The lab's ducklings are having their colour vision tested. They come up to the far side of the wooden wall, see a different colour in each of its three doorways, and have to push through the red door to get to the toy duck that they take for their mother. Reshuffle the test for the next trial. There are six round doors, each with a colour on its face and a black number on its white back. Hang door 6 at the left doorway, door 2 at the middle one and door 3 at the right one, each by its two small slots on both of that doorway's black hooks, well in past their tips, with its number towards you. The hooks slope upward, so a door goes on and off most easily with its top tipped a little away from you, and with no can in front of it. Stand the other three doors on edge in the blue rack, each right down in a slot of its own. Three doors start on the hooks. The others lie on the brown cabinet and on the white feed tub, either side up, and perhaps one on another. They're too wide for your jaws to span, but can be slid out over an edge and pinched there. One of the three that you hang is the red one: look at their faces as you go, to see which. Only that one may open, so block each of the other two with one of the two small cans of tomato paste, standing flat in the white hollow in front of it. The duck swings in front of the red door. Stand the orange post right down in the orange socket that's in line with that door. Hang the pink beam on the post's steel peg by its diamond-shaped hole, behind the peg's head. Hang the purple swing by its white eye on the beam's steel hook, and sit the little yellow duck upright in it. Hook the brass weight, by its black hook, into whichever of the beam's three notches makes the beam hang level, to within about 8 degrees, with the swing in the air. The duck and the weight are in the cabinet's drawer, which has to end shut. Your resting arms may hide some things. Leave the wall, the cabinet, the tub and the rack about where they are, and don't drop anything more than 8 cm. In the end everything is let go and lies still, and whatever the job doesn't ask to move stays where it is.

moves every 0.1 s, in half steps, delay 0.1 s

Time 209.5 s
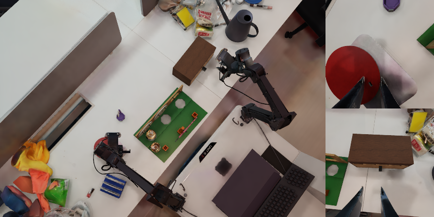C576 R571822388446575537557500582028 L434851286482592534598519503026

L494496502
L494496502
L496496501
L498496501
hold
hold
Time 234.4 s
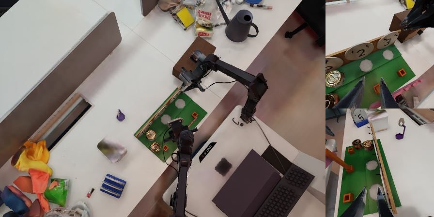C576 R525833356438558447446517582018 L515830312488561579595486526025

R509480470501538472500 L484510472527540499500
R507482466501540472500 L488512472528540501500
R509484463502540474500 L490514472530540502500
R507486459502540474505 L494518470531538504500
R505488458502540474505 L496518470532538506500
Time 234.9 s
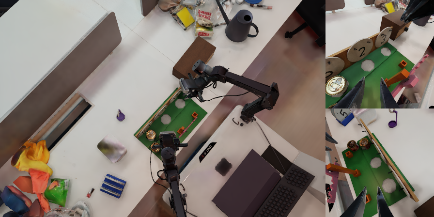C576 R527829346440571463471523593019 L509837304506547588599483502025

R505490454502542474500 L497520472532538508500
R504490454502542476500 L499522471532540508500
R502490455503542478500 L502524470531540511500
R500494456505540477500 L504524469531538511500
R500496456505540477506 L504526469534538512500
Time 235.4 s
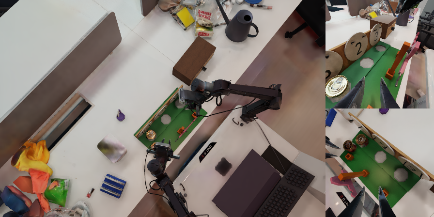C576 R529827331449584483504523597023 L505847295528528592596490474025

R499500454505540477506 L504528467534538512500
R499502454506542479505 L508510480525528511500
R497504454506542481500 L512492492515516507500
R496508457506542481500 L511490496508510504500
R496508463506540481500 L511494496504508499500
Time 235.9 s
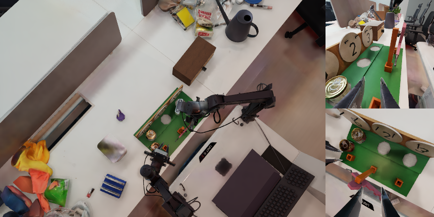C576 R528828319461592496530517594030 L504851291539518590592500461025

R497506478506530487500 L511496496503508497500
R495506487507528489500 L509496497503506497500
R494506487508528491500 L508496497
R493508485506526492500 L504498499
R495506491506520494500
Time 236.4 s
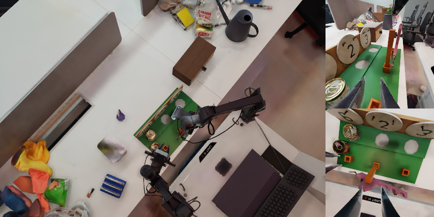C576 R528830311473596506551509586030 L505850291541516590591501458025

R495504498507518496500
R493506498507518496500
R493506498506520494500
R493506498506520494500
R496506499506518494500
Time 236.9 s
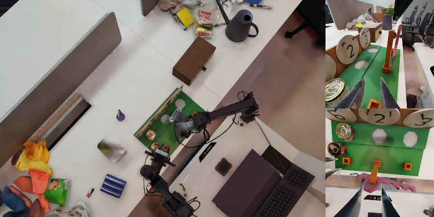C576 R526831308480597511562504579030 L505850291541516590591500458025

R497504503506512498500
R496500508504506501500
R497498510505504502500
R496498508505502502500
R497498510505502502500
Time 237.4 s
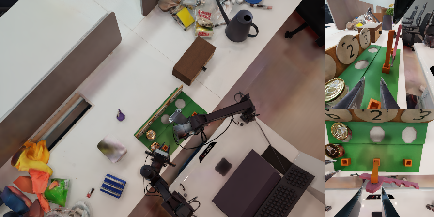C576 R526832307483598513566502575030 L505850291541516590591500458025

R497498510505502502500
R498500505
hold
hold
hold
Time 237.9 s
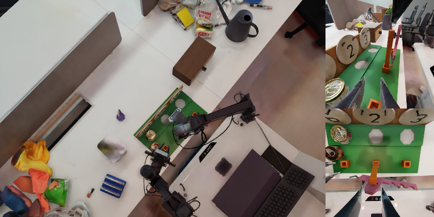C576 R526832309483597515567501574030 L505850291541516590591500458025

hold
R495512504
R491522505
R490522508
R489516506
R493514504
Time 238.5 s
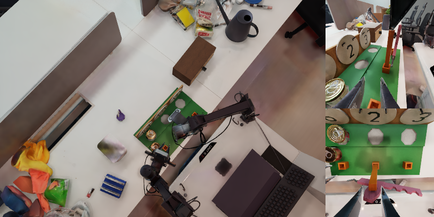C576 R525836309483597515567500574030 L505850291541516590591500458025

R495514504
R497514503
R496506501
R496504501
R497506503
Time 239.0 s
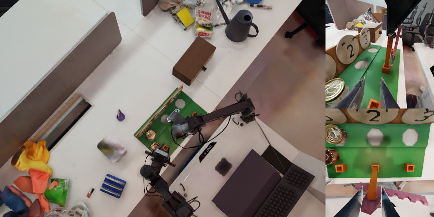C576 R524839310483597516567500574030 L505850291541516590591500458025

R499504503
hold
R500496500
R500496500
R500498500497500499469
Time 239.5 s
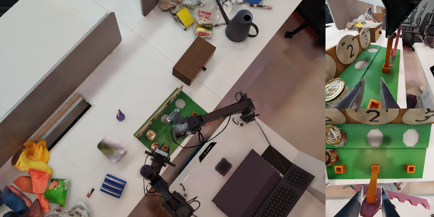C576 R524840310483597516567500574030 L505850291541516590591500458025

R500498500497500499469
R501498497497500499483
R501500497499500498487
R500500500500500500487
R500500500500500500487
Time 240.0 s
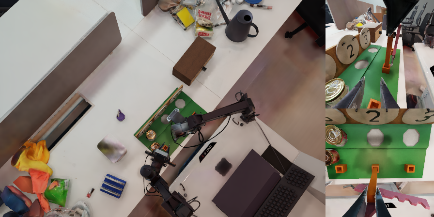C576 R524840310483597515567501574014 L505850291541516590591500458025

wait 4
R502494499
R501486497
R503474497
R504470499
R504468499
R503470497
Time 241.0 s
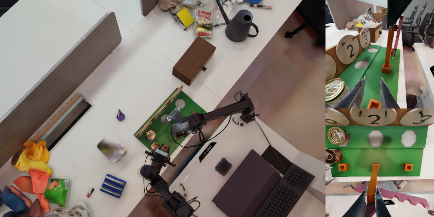C576 R524835310482597515567501574014 L505850291541516590591500458025

R504476499
R504482501
R509490508
R511498515
R522500526
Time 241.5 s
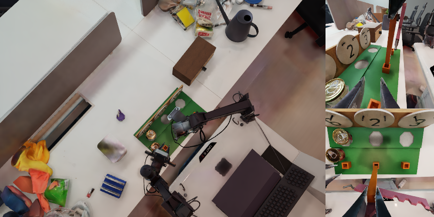C576 R525831310483597515567501575014 L505850291541516590591500458025

R527498537
R530496538
R530496538498498501490
R529498537
R529500537
